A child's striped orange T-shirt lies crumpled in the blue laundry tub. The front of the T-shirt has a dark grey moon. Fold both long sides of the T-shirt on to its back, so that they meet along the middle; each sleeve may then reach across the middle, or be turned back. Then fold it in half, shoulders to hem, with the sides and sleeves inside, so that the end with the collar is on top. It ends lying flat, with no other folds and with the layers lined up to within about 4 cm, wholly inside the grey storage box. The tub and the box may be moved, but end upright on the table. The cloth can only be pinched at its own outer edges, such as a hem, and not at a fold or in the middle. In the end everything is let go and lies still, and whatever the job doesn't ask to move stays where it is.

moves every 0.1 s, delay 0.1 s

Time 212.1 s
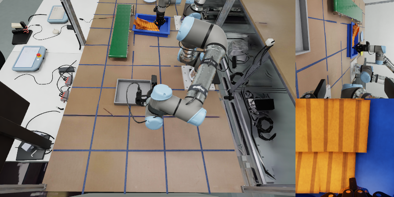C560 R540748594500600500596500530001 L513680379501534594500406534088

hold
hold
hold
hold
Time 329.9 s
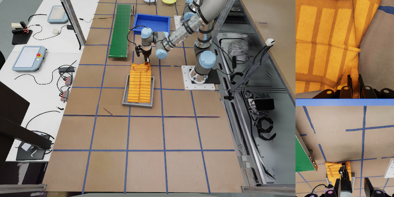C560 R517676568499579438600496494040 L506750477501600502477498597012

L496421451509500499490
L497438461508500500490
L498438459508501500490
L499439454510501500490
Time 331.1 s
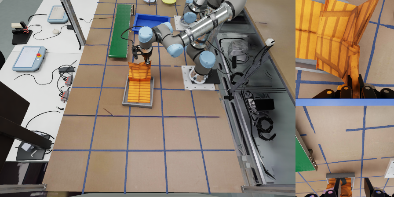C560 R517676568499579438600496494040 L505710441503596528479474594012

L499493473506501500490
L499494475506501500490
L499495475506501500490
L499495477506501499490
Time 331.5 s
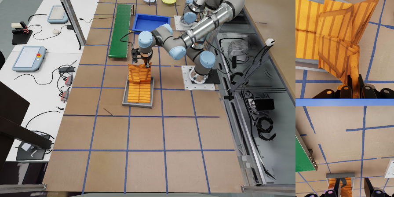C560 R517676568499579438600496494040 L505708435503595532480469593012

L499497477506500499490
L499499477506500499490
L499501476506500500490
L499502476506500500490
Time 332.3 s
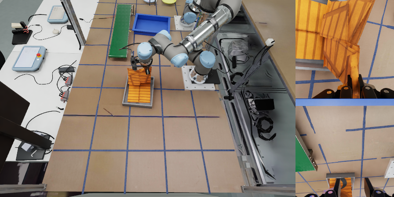C560 R517676568499579438600496494040 L505708424504591542481460590012

L499504477506500499490
L498505477506500499490
L498507477506500500490
L498508477507500500490
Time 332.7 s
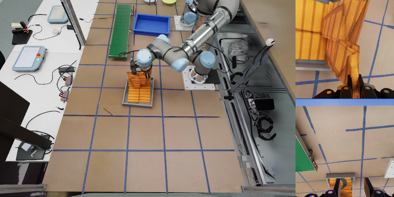C560 R517676568499579438600496494040 L505709418505589546480456587012

L498508477507500500490
L498508477507500500490
L498508477506500500490
L499508478506501499490
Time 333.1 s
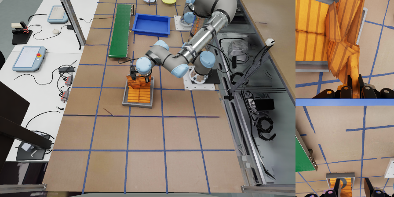C560 R517676568499579438600496494040 L504711413505586551481451585012

L499510478506501499490
L498511479506501499490
L498513479506500500490
L498514480505500500490
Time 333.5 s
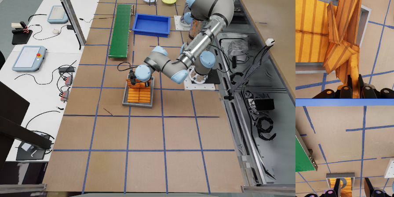C560 R517676568499579438600496494040 L504713408506583555481447582012

L498514480505500500490
L498515480505500500490
L498515480506500499490
L498514481505500499490
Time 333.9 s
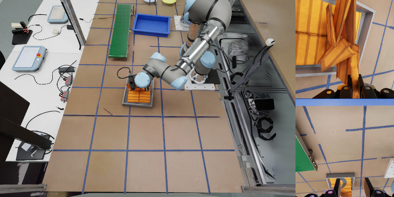C560 R517676568499579438600496494040 L504716403506581559481443580012

L498515482505500499490
L498516483505500500490
L498518484505500500490
L498519484504500500490
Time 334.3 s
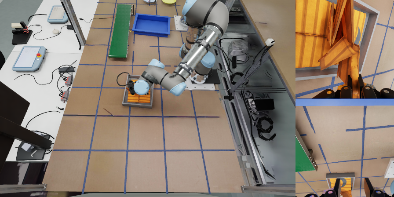C560 R517676568499579438600496494040 L503720399507578562480440578012

L498520484504500500490
L498520485504500500490
L498520485504500500490
L498519485504500500490
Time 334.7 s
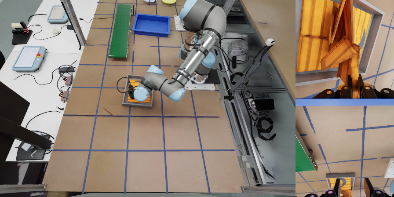C560 R517676568499579438600496494040 L503725395507576565480438576012

L498518487503500500490
L499518489503500499490
L499517490
L499516491
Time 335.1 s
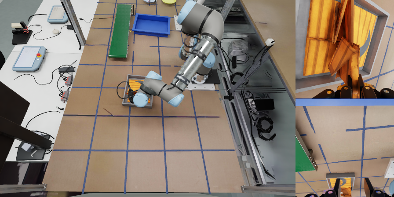C560 R517676568499579438600496494040 L503729393507574567480436574012

L499515492502500500490
L499513493
L499512494
L499511494
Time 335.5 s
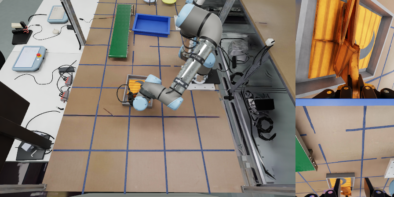C560 R517676568499579438600496494040 L503732391507573568480435573012

L499510495
L499509495501500500490
L499508496
L499508496
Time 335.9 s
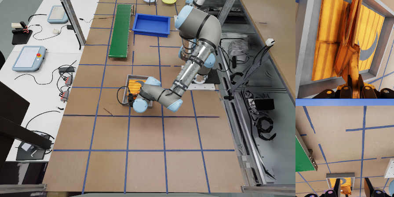C560 R517676568499579438600496494040 L502734390507573568480434573012

L499507496
L500506497
L500506497501500500490
L500505497
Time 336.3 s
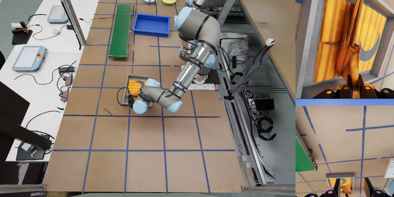C560 R517676568499579438600496494040 L502736389507573568480434572012

L500505497
L499505497
L499504497
L499504497
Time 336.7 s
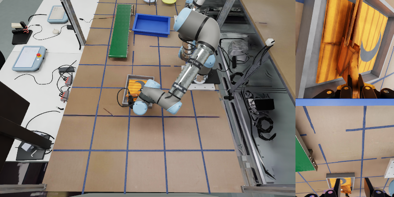C560 R517676568499579438600496494040 L502737389507572569480433572012

L499504497
L500504498
L500505498501500500490
L500505498
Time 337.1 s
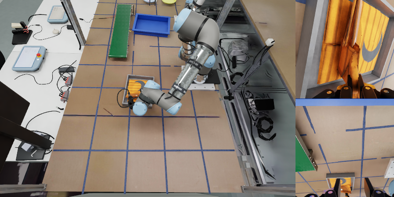C560 R517676568499579438600496494040 L502738388507572569480433572012

L500505498
L499504498
L499502498
L499502499
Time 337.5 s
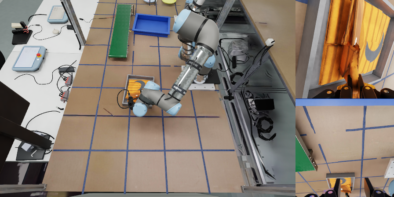C560 R517676568499579438600496494040 L502739388507572569480433571012

L500501499
hold
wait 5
L500498499500500500528
L499496497500500500528
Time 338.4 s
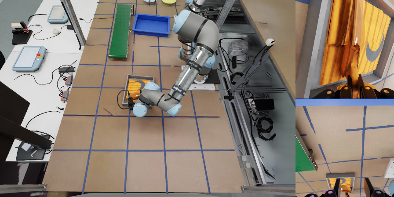C560 R517676568499579438600496494040 L502739388507572570480433571012

L499489492499500500528
L498482488498501501528
L497473487493502502523
L496465487489504503507
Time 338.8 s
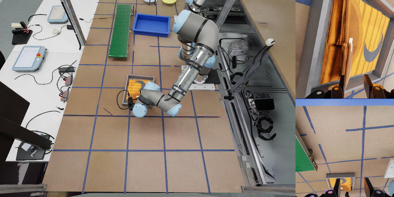C560 R517676568499579438600496494040 L502737386507572569480433572040

L496460494483506504500
L495458502478507505500
L495457510474508506500
L496458516472509507500
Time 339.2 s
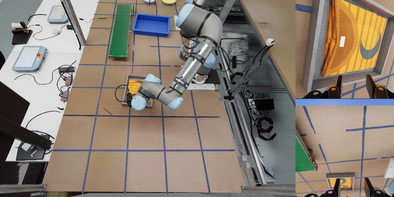C560 R517676568499579438600496494040 L501728384508580559485442580040

L496458519470510507500
L496458521469510508500
L496458522469510508500
L496458522468510508500
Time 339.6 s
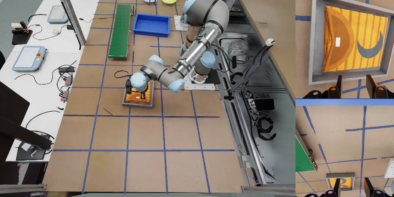C560 R517676568499579438600496494040 L500717389506594535497466594040

L496458523468511508500
L496458523468511508500
L497468517476508506500
L498478512484505504500
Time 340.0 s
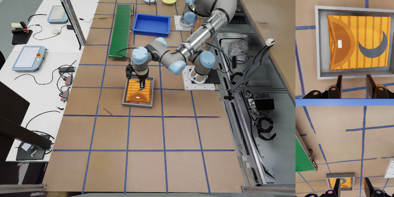C560 R517676568499579438600496494040 L498708394502600509507491599040

L499487507491503503500
L500493504495501502500
L500496502
L500498501
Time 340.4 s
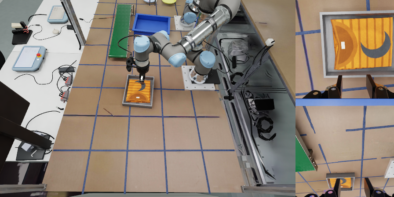C560 R517676568499579438600496494040 L498705396500600501509499600040

hold
hold
hold
hold
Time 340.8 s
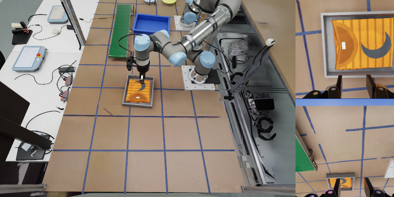C560 R517676568499579438600496494040 L498704396500600500509500600040

hold
hold
hold
hold
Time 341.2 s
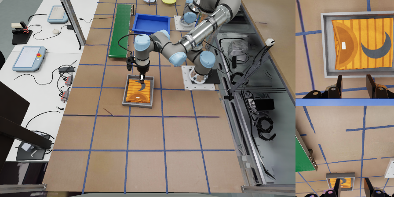C560 R517676568499579438600496494040 L498704396500600500509500600040

hold
hold
hold
hold
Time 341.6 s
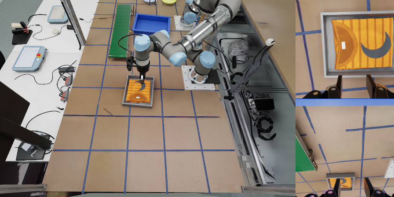C560 R517676568499579438600496494040 L498704396500600500509500600040

hold
hold
hold
hold
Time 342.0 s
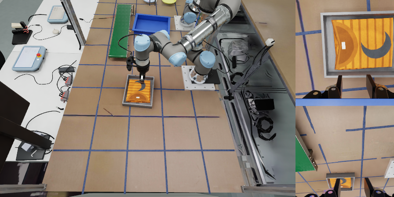C560 R517676568499579438600496494040 L498704396500600500509500600040

done
